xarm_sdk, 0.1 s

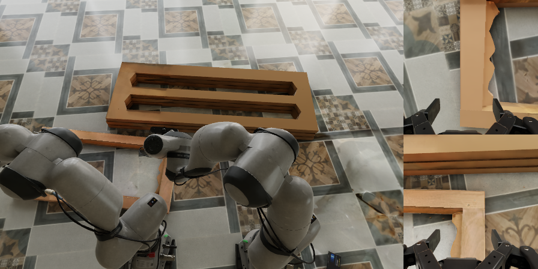R 390 209 108, 36 0 -93, -2 -100 -1, 89. L 263 904 112, 0 5 -100, -2 -100 -5, 89. Camera -88 34 1187, 48 1 -88, 6 -100 2
right.set_servo_cartesian([390.4, 209.0, 107.6, -179.1, -20.8, -1.7])
right.set_gripper_position(849)
left.set_servo_cartesian([262.6, 904.4, 112.1, -177.0, -0.2, -1.3])
left.set_gripper_position(847)

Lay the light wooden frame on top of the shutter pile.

right.set_servo_cartesian([381.4, 206.7, 78.2, -179.7, -18.8, -2.1])
right.set_gripper_position(850)
left.set_servo_cartesian([264.5, 897.5, 82.0, -178.9, -0.1, -2.4])
left.set_gripper_position(850)
